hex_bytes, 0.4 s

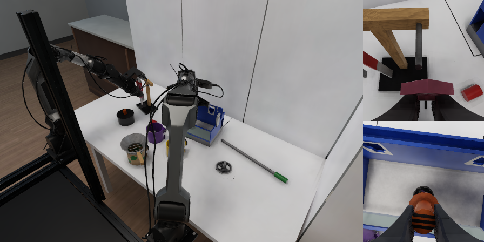R 52 617 853, 14 92 36, 92 1 -40, 22. L -209 624 995, 53 76 39, 59 1 -81, 14. Camera 764, 0 63 78, 100 0 0

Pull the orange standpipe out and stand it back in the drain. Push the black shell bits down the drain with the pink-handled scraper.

7658129867F080C808FFF7FE8107FA800800800FFF
